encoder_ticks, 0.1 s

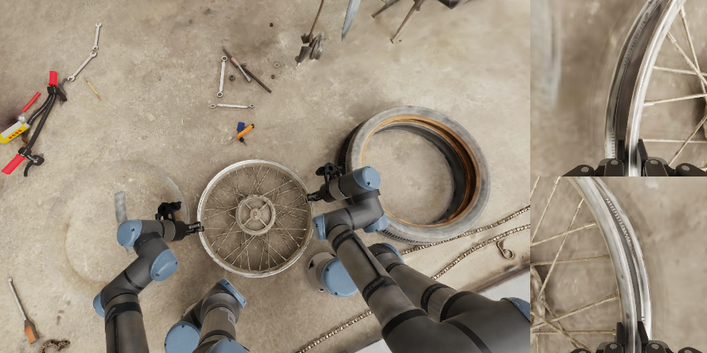R joints -94 -75 -150 -40 115 3, 286 -300 63, 12 41 -90, -8 -90 -42, 14. L joints -66 -78 -141 -64 69 31, 328 152 63, -5 -42 -91, -8 -90 42, 13. Camera 163 -61 1051, 27 -10 -96, -35 -94 0
980,1198,338,1596,3353,2086,14,1296,1158,441,1321,2830,2403,13

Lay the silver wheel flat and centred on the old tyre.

955,1229,374,1523,3359,2058,0,1269,1181,467,1285,2821,2376,0
